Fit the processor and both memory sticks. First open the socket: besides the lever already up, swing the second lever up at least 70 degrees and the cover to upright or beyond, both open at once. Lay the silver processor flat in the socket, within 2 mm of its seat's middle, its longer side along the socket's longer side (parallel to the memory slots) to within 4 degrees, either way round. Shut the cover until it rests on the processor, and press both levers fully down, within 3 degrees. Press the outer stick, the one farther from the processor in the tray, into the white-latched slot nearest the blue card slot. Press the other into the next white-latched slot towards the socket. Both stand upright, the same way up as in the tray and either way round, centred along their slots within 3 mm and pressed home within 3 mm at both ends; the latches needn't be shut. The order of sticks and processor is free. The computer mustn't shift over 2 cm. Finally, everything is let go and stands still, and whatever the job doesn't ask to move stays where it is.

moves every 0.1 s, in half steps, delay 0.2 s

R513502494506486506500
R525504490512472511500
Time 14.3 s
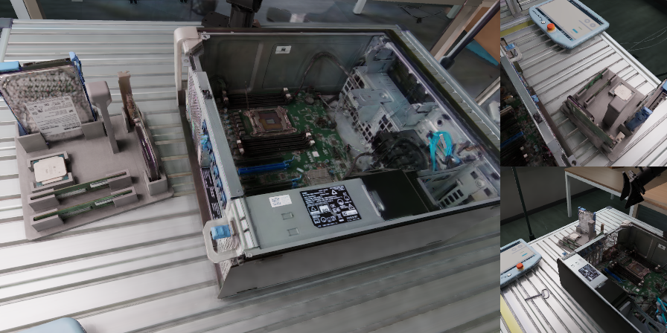C553 R480553361475562426405499532073

R536508485517460515500
R540518480521452517500
R542524479524450518500
R543522481524448518500
R543518481522448519500
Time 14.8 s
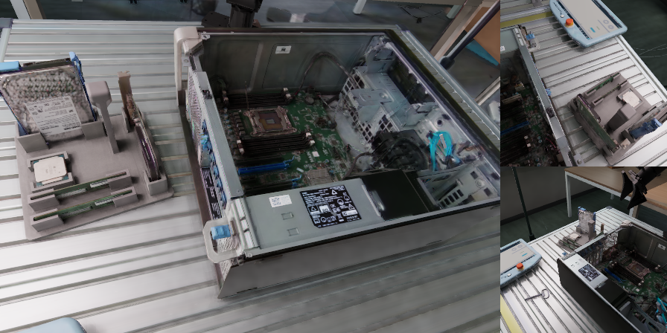C553 R485552359483565426401490514073

R542518479522448519500
R542518479522448519500
R540520480522448519500
R540520480519448518500
R540520480519448518500
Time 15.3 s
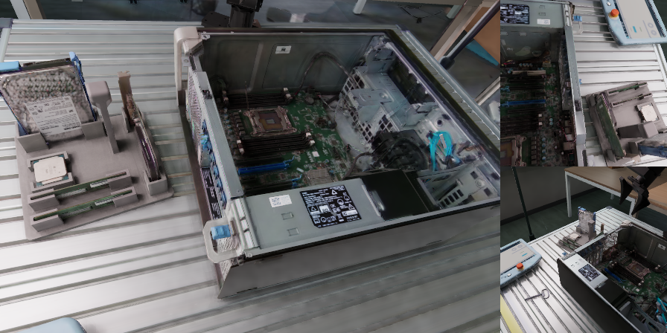C553 R493554356497574432404479481073

R538522482521448517500
R538524482522448519500
R535526481522448519500
R537526483519448518500
R532526483519448518500
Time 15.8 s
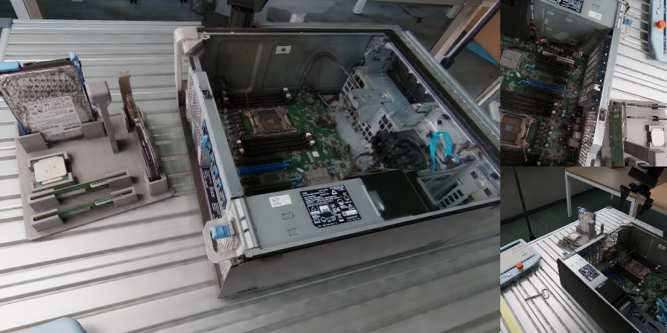C553 R500555353508582443418474450073

R530528484521448517500
R530530484522448519500
R530534484521448517500
R529536485519448518500
R525536488519448518500
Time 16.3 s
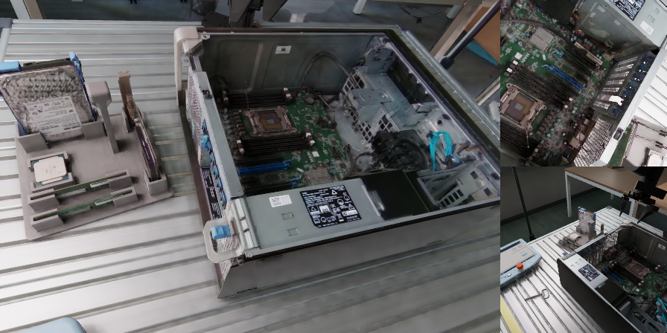C553 R506558351514590458441473424073

R527544487522448519492
R530552484522448519492
R529566485522450522487
R525574490522450522491
R517584496524450522485
